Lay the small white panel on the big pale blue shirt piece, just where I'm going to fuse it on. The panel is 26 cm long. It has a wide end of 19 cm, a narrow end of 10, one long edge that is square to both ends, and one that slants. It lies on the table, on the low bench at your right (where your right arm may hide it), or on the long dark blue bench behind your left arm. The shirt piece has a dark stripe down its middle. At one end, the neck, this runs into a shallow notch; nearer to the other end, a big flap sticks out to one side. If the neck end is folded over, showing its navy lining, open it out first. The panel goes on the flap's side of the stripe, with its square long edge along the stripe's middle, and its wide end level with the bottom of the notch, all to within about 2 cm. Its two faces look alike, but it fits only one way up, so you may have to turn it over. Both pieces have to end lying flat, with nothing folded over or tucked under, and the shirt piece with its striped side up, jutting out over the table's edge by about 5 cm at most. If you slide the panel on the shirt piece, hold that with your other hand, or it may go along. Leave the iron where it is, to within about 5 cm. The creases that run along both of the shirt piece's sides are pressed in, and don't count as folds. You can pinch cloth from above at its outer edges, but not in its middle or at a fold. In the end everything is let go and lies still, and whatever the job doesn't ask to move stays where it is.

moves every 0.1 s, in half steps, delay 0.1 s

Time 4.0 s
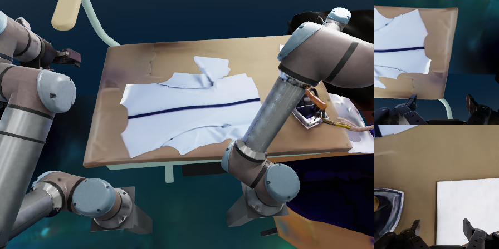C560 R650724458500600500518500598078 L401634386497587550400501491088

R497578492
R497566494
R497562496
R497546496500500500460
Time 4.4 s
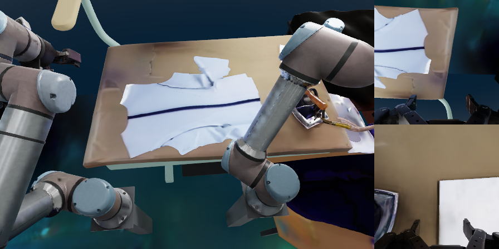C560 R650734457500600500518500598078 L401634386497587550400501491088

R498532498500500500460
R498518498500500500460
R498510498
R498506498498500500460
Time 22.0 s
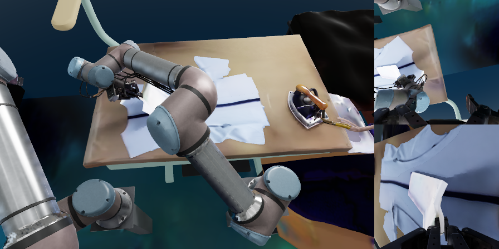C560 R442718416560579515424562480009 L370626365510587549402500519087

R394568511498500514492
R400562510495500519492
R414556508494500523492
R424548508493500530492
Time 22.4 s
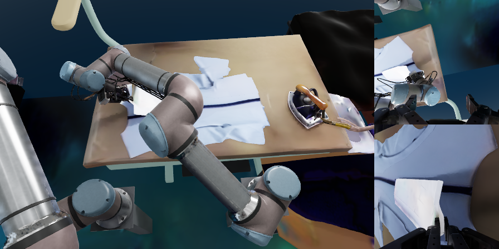C560 R429727417556582515421558479009 L370626365510587549402500519087

R438542506490500536492
R446538507489500542492
R464528506491500534492
R476514504494500525492
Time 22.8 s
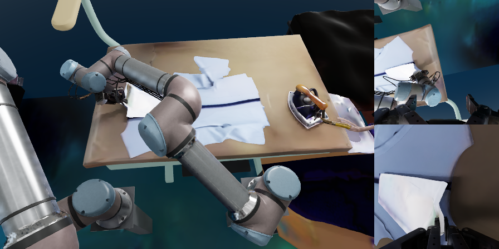C560 R421732418544589511414546477009 L370626365510587549402500519087

R486512500496500515492
R492510499497500509491
R498506500
R498504500
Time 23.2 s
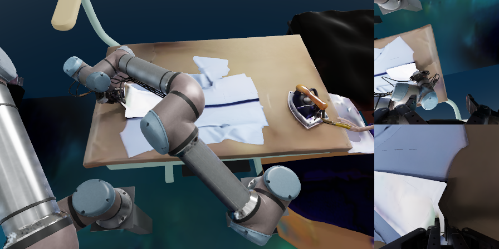C560 R418733418537592510411538476009 L370626365510587549402500519087

R500504500
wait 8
R497504505500496500492
R493504507500492500492
R490504512500488500492
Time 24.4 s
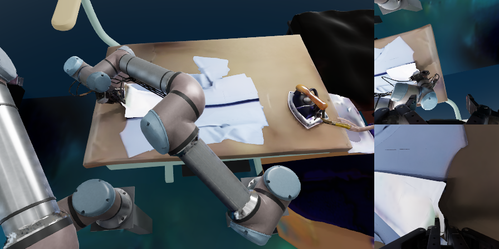C560 R418733418536593510410537476009 L370626365510587549402500519087

R486504514500484500492
R487504510500486500492
R491504508500490500492
R495504505
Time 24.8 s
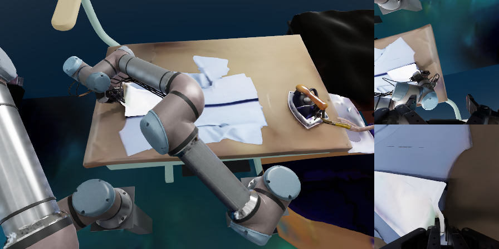C560 R417733420536593512412537471009 L370626365510587549402500519087

R496504503
R496504501
R498504500
hold
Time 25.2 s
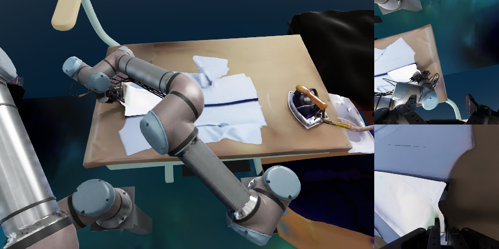C560 R416733420535593512412538469009 L370626365510587549402500519087

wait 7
R498502500500500500518
R498500500500500500518
R498498500500500500518
R498496500500500500518
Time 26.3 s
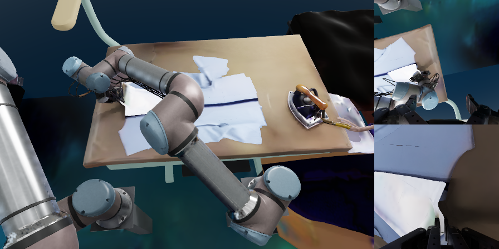C560 R416733420535593512412537469012 L370626365510587549402500519087

R498472500496500511512
R498450500491500522500
R496404499485500543500
R496366501478500562500
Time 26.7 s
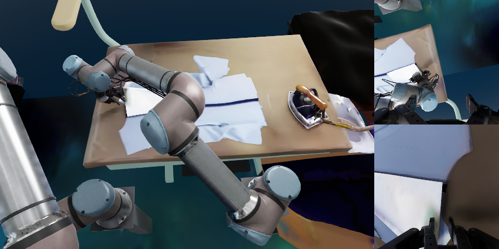C560 R416731420532594511411534469027 L370626365510587549402500519087

R496346499478500562511
R496336501481500558511
R496342501488500540527
R498352500492500526527
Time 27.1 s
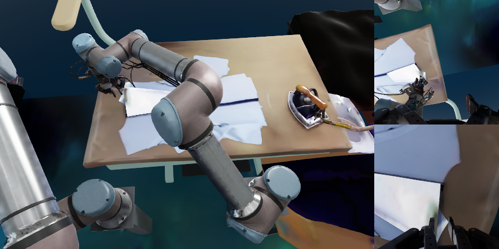C560 R415715420509600502406509467031 L370626365510587549402500519087

R500360500496500515536
R500366500499500506532
R500378502501500504533
R500390502500500502526
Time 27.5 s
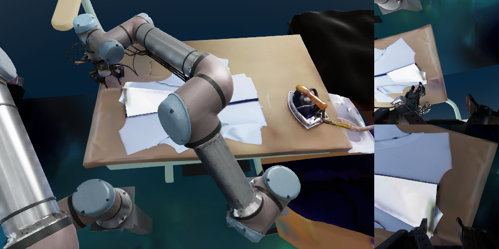C560 R415698420501600500406501467059 L370626365510587549402500519087

R500420502500500502517
R500446502500500502510
R500468502
R500482502
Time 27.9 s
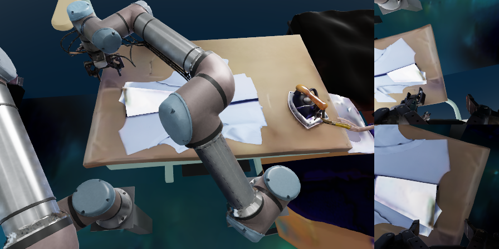C560 R415688420500600500406500467081 L370626365510587549402500519087

R500488502
R500492502
R500492502
R500496502
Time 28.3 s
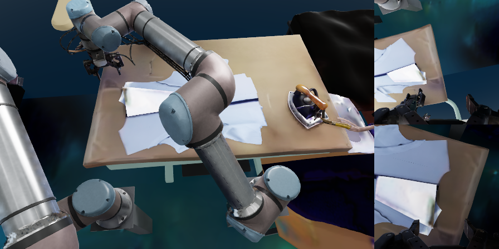C560 R415687420500600500406500467081 L370626365510587549402500519087

hold
hold
hold
hold
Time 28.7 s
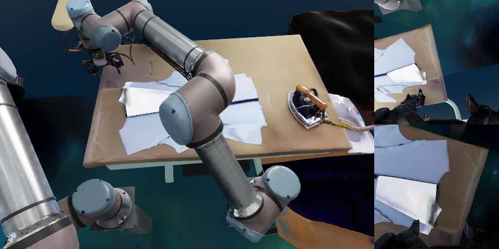C560 R415686420500600500406500467081 L370626365510587549402500519087

hold
hold
hold
hold
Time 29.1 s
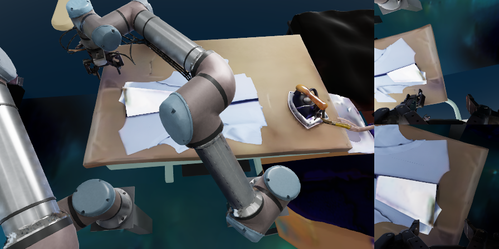C560 R415686420500600500406500467081 L370626365510587549402500519087

hold
hold
hold
hold
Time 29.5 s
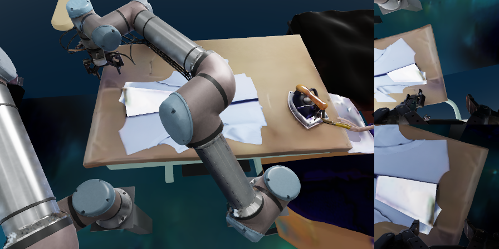C560 R415686420500600500406500467081 L370626365510587549402500519087

hold
hold
